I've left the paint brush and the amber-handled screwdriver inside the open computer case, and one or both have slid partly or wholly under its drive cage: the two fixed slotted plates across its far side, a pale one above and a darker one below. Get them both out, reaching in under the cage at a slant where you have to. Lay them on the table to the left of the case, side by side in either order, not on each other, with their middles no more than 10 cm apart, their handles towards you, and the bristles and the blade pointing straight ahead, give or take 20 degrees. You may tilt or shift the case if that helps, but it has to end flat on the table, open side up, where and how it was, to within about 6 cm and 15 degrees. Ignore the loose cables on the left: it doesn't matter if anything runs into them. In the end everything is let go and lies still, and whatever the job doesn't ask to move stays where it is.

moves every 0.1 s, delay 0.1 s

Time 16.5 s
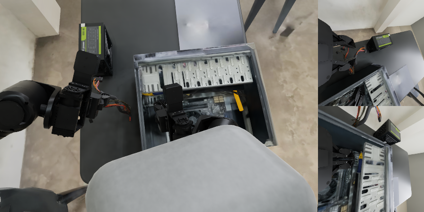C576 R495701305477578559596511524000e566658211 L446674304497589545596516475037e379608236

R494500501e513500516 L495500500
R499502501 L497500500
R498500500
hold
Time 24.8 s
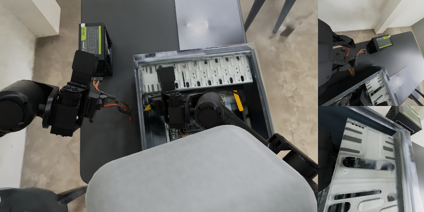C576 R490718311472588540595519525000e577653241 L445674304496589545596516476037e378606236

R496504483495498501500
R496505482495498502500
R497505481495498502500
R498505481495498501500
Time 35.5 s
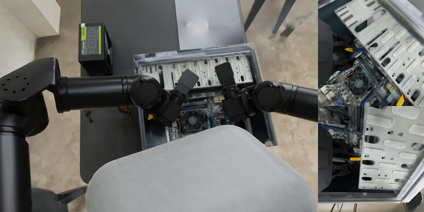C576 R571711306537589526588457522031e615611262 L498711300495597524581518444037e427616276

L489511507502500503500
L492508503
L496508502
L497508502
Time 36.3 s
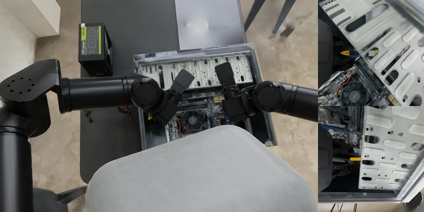C576 R571711306537589526588458522031e615611262 L495717303492596526580521445037e428617276

L500506500
L499507500
L499504499
L499502499
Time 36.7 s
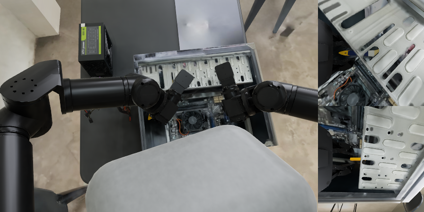C576 R571711306537589526588458522031e615611262 L494719304492596526580521445037e429617276

hold
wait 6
L500501500500500501490
L500502500500500501490
L500502500500500500466
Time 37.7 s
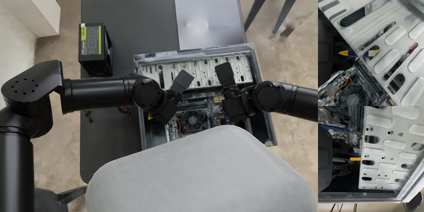C576 R571711306537589526588458522031e615611262 L495719304492596526580522444030e429618276

L499502500500500500471
L498501500500500500481
L498501500500500500480
L498501500500499500480
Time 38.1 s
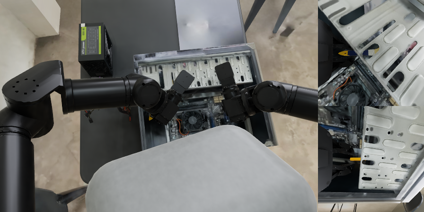C576 R571711306537589526588458522031e615611262 L495719304492596526580522444021e429617275

L497495498
L495488495
L499488488500495500490
L502492486501492500490
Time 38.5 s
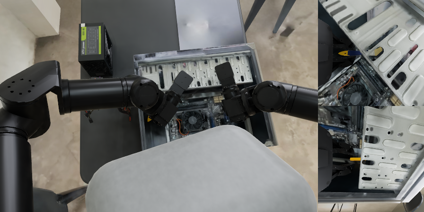C576 R571711306537589526588458522031e615611262 L493716302490596526582523447021e427618275

L503498485500494499490
L502499487499494499490
L501498489500493500490
L503499489500494500490
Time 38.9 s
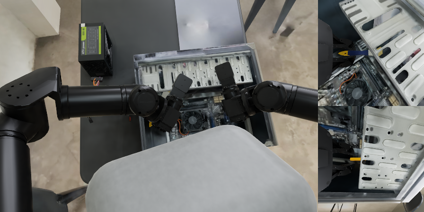C576 R571711306537589526588458522031e615611262 L494715297488596526587523456021e426620273

L503499491499496500490e501496502
L502499493500496500490e502493505
L501498495501497500490
L501499492500497500490
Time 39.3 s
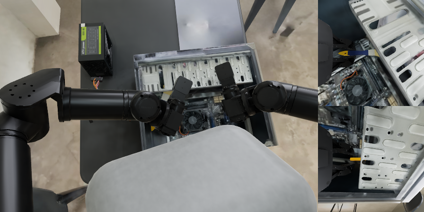C576 R571711306537589526588458522031e615611262 L495715294487596525589522461021e427620274

L501499493500496500490
L501499495e502493504
L500499498e502491505
L500498502
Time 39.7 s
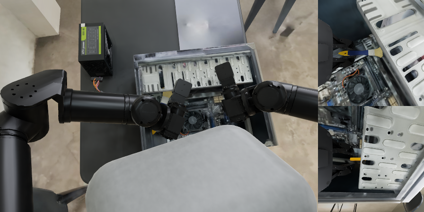C576 R571711306537589526588458522031e615611262 L495715292486596524591522464021e427619274

hold
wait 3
L501499488
L501500476499499500490
L502492464493497499490
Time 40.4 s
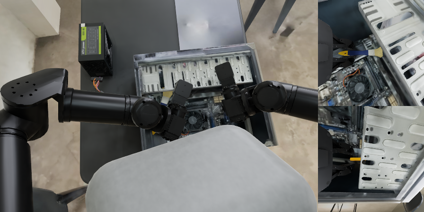C576 R571711306537589526588458522031e615611262 L495715288486596524591522465021e427618274

L503483462489494499490e497493503
L506463478487493498490e497477511
L505448493487495499490
L508446507490503495490
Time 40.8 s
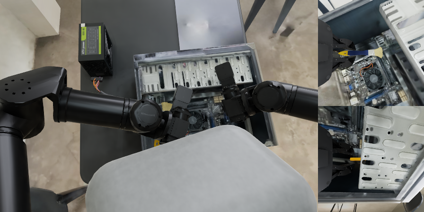C576 R571711306537589526588458522031e615611262 L497702276485599503594515469021e425613276

L510453509491511490490
L506457506491512489490e489459509
L504458505492511488490e489458507
L488457500499506489490
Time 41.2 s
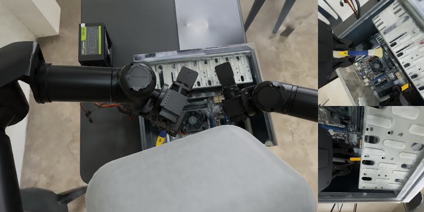C576 R571711306537589526588458522031e615611262 L501684275501599489588494452021e418601277

L475455494503499489490
L469466494505495492490
L467479502507493495490
L465486504507492496490e455486467
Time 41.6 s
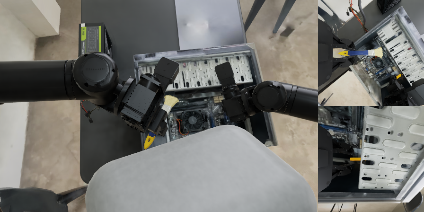C576 R571711306537589526588458522031e615611262 L489671275512599496589488456021e402592270

L476490502505494497490e469487475
L473496503505494499490
L467500502505493499490
L462500503505491499490
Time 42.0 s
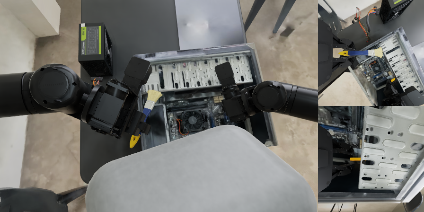C576 R571711306537589526588458522031e615611262 L478668276515599505592488464021e389589259

L474500501504494500490
L476508500502495501490
L472516499502494502490
L467520498501493502490
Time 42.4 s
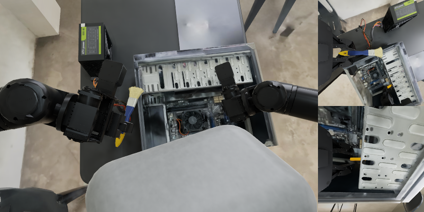C576 R571711306537589526588458522031e615611262 L466671277513598512595491471021e381589248

L478514496500495501490
L483519497500496502490
L485528497501497502490
L482534494500496502490
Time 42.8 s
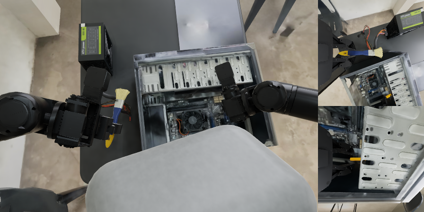C576 R571711306537589526588458522031e615611262 L459679277510598514597493476021e377592241

L486524495499497502490
L489525495499497502490
L489531498501496503490
L488537494500496504490
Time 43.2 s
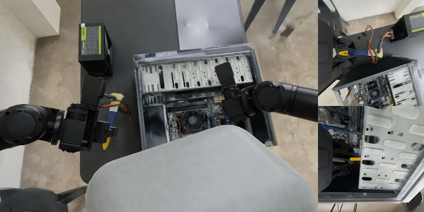C576 R571711306537589526588458522031e615611262 L454690276506599516598497481021e377595239

L492527494499497503490
L492527494499497503490
L490532497501496503490e503517498
L488536494500496504490e504519497
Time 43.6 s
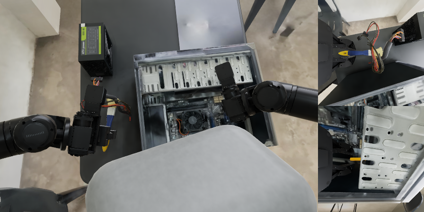C576 R571711306537589526588458522031e615611262 L450702275501599517599501486021e378600239

L492526495499497503490
L494521496500497503490
L494520498501497504490
L494520494499497504490
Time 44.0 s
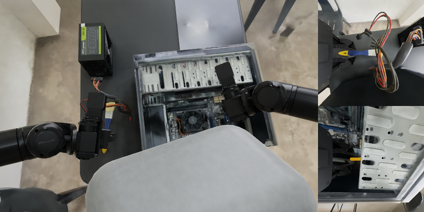C576 R571711306537589526588458522031e615611262 L447712274496598517599506490021e380605240

L495516496500497503490
L496513498500498502490
L497511496500499502490
L497509498500498502490
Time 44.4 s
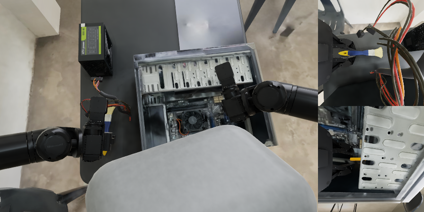C576 R571711306537589526588458522031e615611262 L446717273492598518599509493021e381608241

L498508497500498503490
L498507498
L499507497500499502490
L497507498
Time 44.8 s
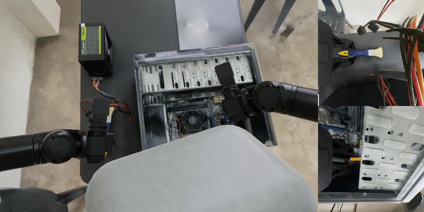C576 R571711306537589526588458522031e615611262 L445719272489598517599512496021e383610242

L499505498
L499503499
hold
hold
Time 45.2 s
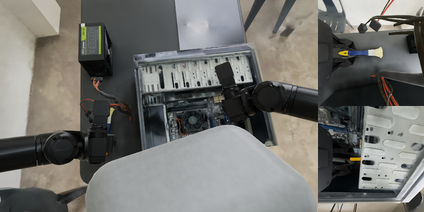C576 R571711306537589526588458522031e615611262 L445721272488598517599512496021e383611242

hold
L499501500500500501518
L499500500500500501518
L499500500500500500516
L499500500500500500507
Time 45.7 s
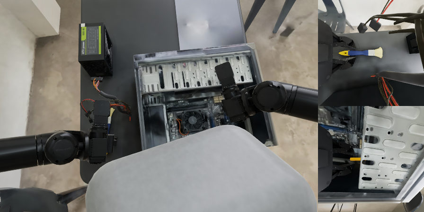C576 R571711306537589526588458522031e615611262 L445721272488598517599513496036e383611242

hold
hold
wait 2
L499486500
L498471500
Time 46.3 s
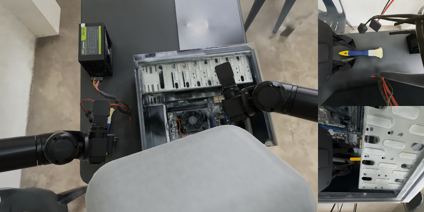C576 R571711306537589526588458522031e615611262 L444719271487598517599514496038e382609241

L488460505
L476457508
L464461512
L460466513
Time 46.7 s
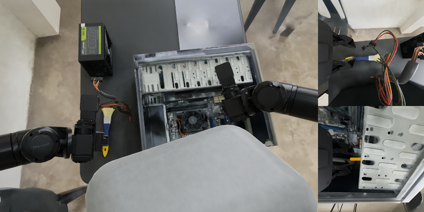C576 R571711306537589526588458522031e615611262 L436704273488598516599513495038e376601233

L460476513
L463483513
L464487512
L478491509
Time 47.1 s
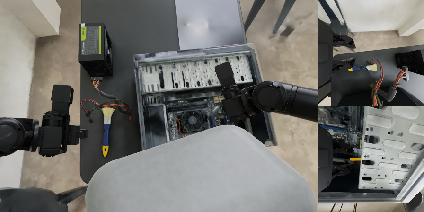C576 R571711306537589526588458522031e615611262 L421697276488598517599513495038e372593223

L478491509
L473490508
L466489511
L477492509
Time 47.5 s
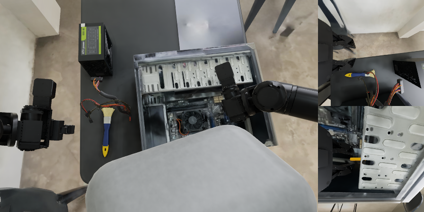C576 R571711306537589526588458522031e615611262 L411693279488598517599513495038e371590218

L482493507
L483494506
L482494507
L486494506
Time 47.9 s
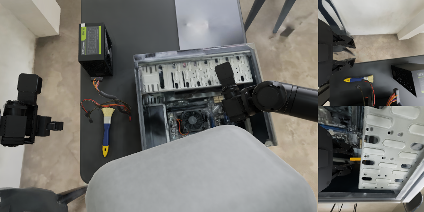C576 R571711306537589526588458522031e615611262 L404691281488598517599513495038e371589215

L489495505
L491496504
L492497503
L493497503
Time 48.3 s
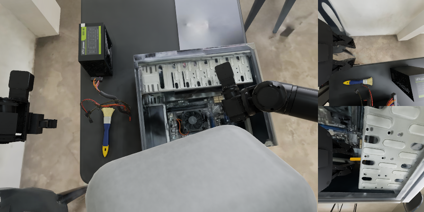C576 R571711306537589526588458522031e615611262 L401690282488598517599513496038e370588214

L494497503
L494497503
L494498503
L496498502
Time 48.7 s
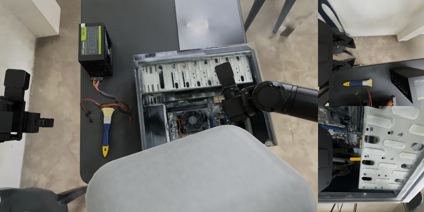C576 R571711306537589526588458522031e615611262 L398689283488598517599513496038e370588214

L499499501
hold
hold
R500503503
R501505505
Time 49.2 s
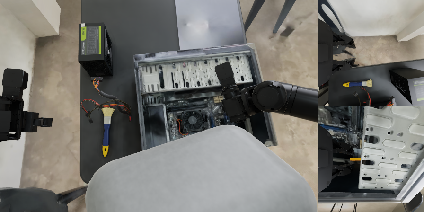C576 R571711306536589526588458522031e614611262 L398689283488598517599513496038e370588213

R502506505
R502506504
R501505504
R501505503
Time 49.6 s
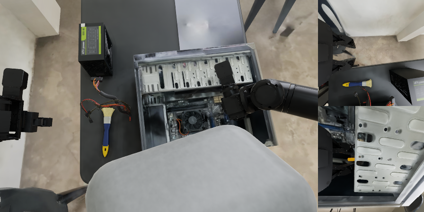C576 R571713308536589526588458522031e613612263 L398689283488598517599513496038e370588213

R501505503
R502505502e498495505
R503505501e499494505
R504503502
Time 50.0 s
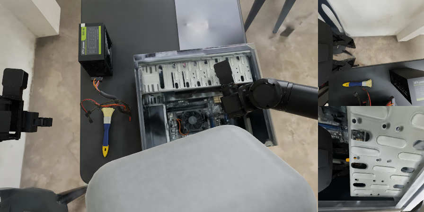C576 R571715309536589526588458522031e612612265 L398689283488598517599513496038e370588213

R503503502
R502504502
R502505502
R502504501
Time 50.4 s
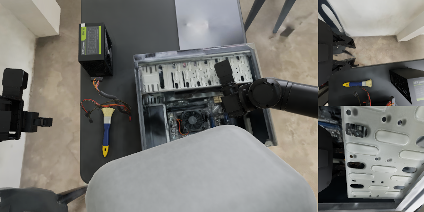C576 R572716310536589527588458522031e612611265 L398689283488598517599513496038e370588213

R502504500
R502504500
R503505500
R503505500
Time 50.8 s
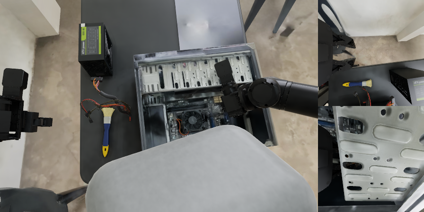C576 R572718311536589527588458522031e612611266 L398689283488598517599513496038e370588213

R502503499e500496502
R501501498e500496502
R501501499
hold
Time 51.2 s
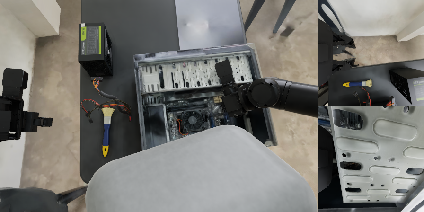C576 R573718311537589527588457522031e611611266 L398689283488598517599513496038e370588213

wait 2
R501502499500500500491
R501503499500500500491
R501503499500500500471
R502502499500501500475
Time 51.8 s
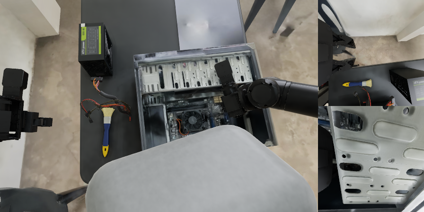C576 R573719311536589527588458522016e611611266 L398689283488598517599513496038e370588213

R502501499500501500484
R501500499500500500486
R501500499500500500486
R501500499500500500486
R499497494
R497494490
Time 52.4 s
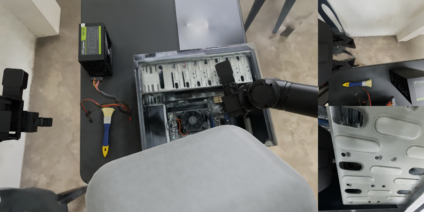C576 R573719310536589527588458521015e612611266 L398689283488598517599513496038e370588213

R496495492
R497496494
R498496493
R497497492
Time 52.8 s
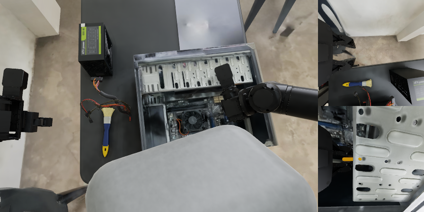C576 R572717306536589527588458521015e613611264 L398689283488598517599513496038e370588213

R497498493
R497498493
R498497494e500495503
R498497495e500494504
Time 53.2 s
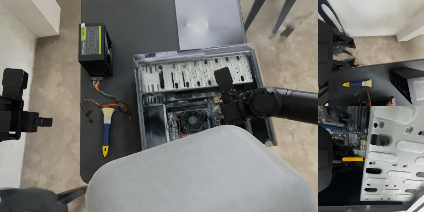C576 R571717303536589526588458521015e613611264 L398689283488598517599513496038e370588213

R498497498
R498497498
R499497497
R499497497
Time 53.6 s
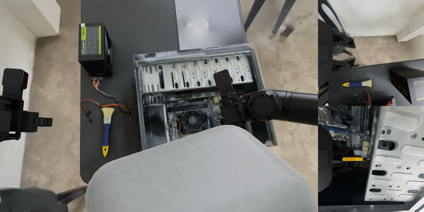C576 R570716301536589526588458522015e614610264 L398689283488598517599513496038e370588213

R499498497
R498498497
R498498497
R498498497e499495504
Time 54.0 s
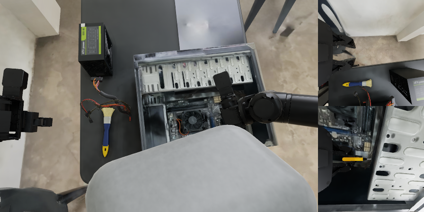C576 R570716300536589526588458522015e614609264 L398689283488598517599513496038e370588213

R499498497e499494504
R498497497
R498497498
R499498500
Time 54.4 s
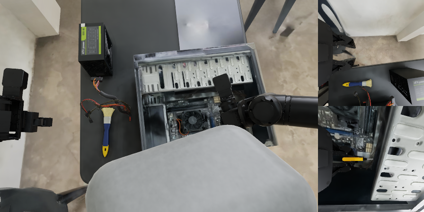C576 R570715298536590526588458522015e614608265 L398689283488598517599513496038e370588213

R500498501
R500498501
R500498501
R499499502
R499499502
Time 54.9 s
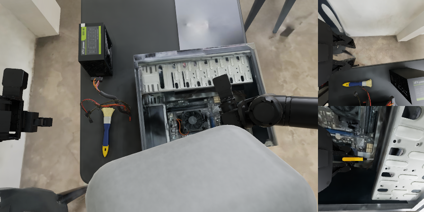C576 R569715298536589526588458522015e614608264 L398689283488598517599513496038e370588213

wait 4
R500498494498500500490
R500497488497500501490
R500497485496500501490
R500497485495499501490
R499496485495499501490
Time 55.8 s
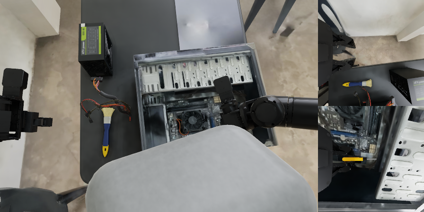C576 R569714293535591522588460524015e615607263 L398689283488598517599513496038e370588213

R500496485496500501490
R500497490497500501490
R499496490496499502490e502491502
R497493489495499502490e502489503
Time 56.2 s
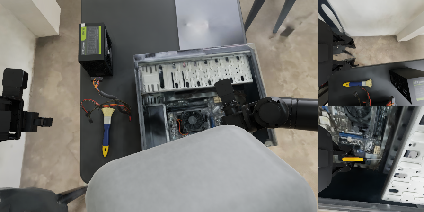C576 R569712288533593517589463526015e617606263 L398689283488598517599513496038e370588213

R497491488495500502490
R497491488495500503490
R497492487495500503490
R496491488495500503490
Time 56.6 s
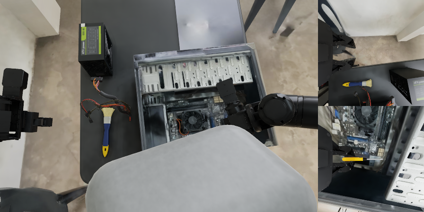C576 R568709283531595510590468529015e618602262 L398689283488598517599513496038e370588213

R496492489495499502490
R493492494497499503490
R489492498498499504490e499490505
R487491499498500505490e499489506
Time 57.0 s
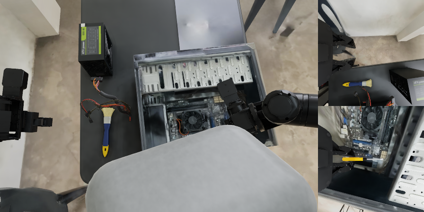C576 R565706280526596505591473531015e619600262 L398689283488598517599513496038e370588213

R488490500498499504490
R488491499497499504490
R487491499497499505490
R486491500498499505490
